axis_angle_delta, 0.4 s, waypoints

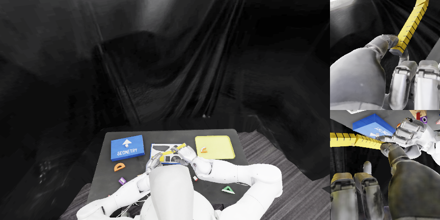R 432 -37 229, 39 54 -74, -83 -14 -54, 34, tips -47 -75 199, -45 -117 199, -22 -77 99, -3 -78 93, 16 -85 82. L 461 48 194, 59 -76 27, 49 7 -87, 8, tips -44 83 193, -45 99 191, -28 75 100, -8 77 94, 9 86 86. Camera -46 25 1231, 66 -2 -75, -7 -100 -3

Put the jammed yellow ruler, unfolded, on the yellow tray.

right position: 0.0 0.0 0.0; rotation: -0.22 0.17 0.96 0.1; gripper: 3.7; thumb: 0.0 0.0 0.0; index: 0.0 0.0 0.0
left position: -2.1 0.4 0.5; rotation: 0.88 0.21 -0.44 2.3; gripper: 0.0; thumb: 0.0 0.0 0.0; index: 0.0 0.0 0.0; ring: 0.0 0.0 0.0
